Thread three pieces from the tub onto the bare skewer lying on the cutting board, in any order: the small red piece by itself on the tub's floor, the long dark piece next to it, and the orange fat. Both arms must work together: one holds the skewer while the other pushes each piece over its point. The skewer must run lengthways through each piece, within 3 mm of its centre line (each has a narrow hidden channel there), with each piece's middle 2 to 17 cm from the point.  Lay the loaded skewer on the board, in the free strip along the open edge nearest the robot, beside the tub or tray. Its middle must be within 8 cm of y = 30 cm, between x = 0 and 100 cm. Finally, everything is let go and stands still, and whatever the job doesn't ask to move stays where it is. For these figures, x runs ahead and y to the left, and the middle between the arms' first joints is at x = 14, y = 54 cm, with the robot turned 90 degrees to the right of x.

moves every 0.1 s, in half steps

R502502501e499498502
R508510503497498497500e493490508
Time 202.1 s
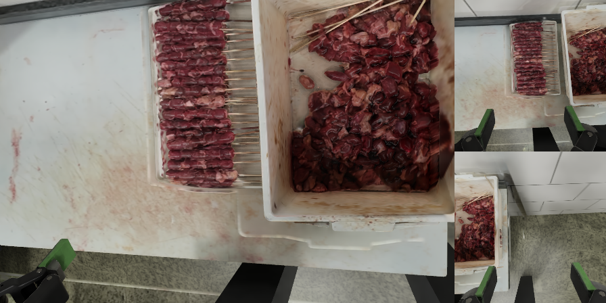C607 R588581224500587549600497504091e576538074 L427586216499589545600499503091e451538069

R515520505492496493500e484480520
R528536510488492487500e475464536
R541550515481490481500e462448552
R555566518475486476500e451434572
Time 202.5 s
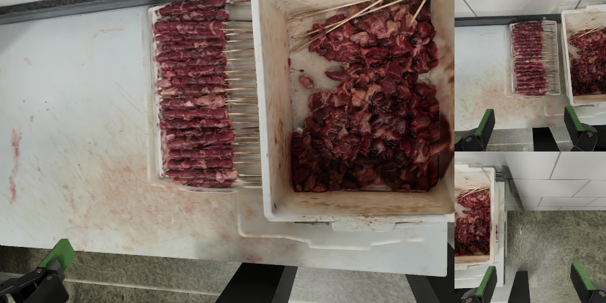C607 R590586224502590544599494508091e574535077 L427586216499589545600499503091e451538069

R567580520469482474500e446424593
R577594521464478475500e446416615
R582606519460474475500e452412634
R586618516454468479500e462410654
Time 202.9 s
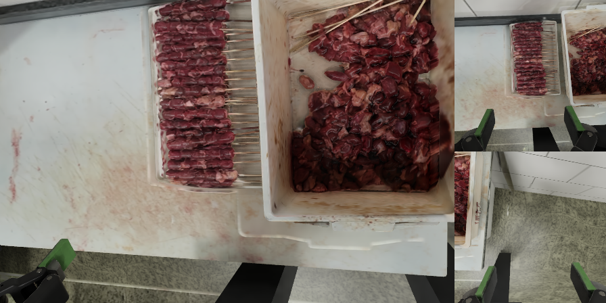C607 R599600224509595528597484520091e567526089 L427586216499589545600499503091e451538069

R588630510450464484500e477414672
R589642502448460490500e494420689
R586654492448456498500e514432700
R577666481447452506500e534444708
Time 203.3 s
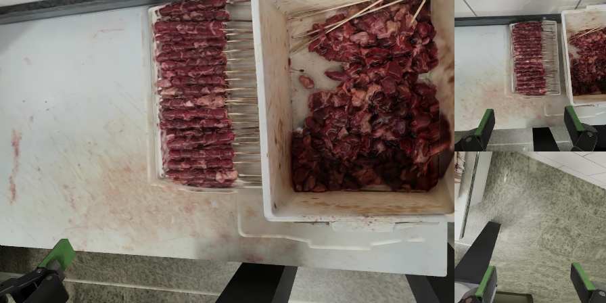C607 R611622220511599505590488542091e565516112 L427586216499589545600499503091e451538069

R568674471447450517500e559460710
R555682460450448527500e585478709
R538686452454446539500e610496703
R519688445462446548500e631516691
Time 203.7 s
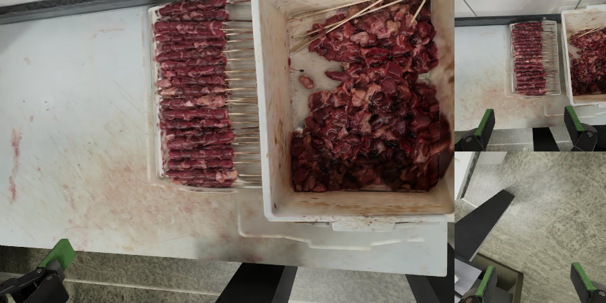C607 R617648210500598481576513564091e574512138 L427586216499589545600499503091e451538069

R500688441469446557500e650538675
R480684438477448564500e663556656
R458676438486452569500e676574631
R433664449496456577500e686592603
